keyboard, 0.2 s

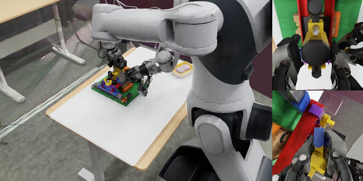R -76 781 1028, -91 41 -8, -36 -86 -35, 14. L -93 737 1086, 16 96 21, 81 0 -58, 45. Camera 883, 0 64 77, 100 0 0

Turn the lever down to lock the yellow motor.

R> k7 j5 x14 L> x45
